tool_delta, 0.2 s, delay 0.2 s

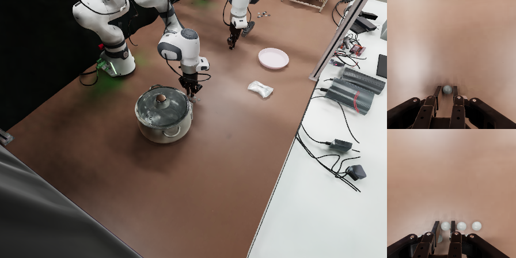R -13 839 772, 0 100 -1, 83 0 -55, 23. L 255 839 1183, 0 100 2, -57 1 -82, 23. Camera 855, 0 84 54, 100 0 0

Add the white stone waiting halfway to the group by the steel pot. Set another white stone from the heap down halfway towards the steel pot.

R517501459500500500507 L500484459499500500508
